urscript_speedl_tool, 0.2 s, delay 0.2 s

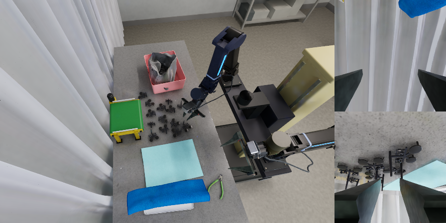R 114 864 507, -48 77 -43, 66 -1 -75, 30. L 234 644 202, -98 10 -17, 18 9 -98, 86. Camera 934, 0 84 54, 100 0 0

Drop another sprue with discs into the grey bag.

speedl(in_tool([0.031, 0.001, 0.092, 0.00, -0.01, -0.04]), a=5) # right
rq_move(164) # right
speedl(in_tool([0.000, 0.000, 0.000, 0.00, 0.00, 0.00]), a=5) # left
rq_move(0) # left
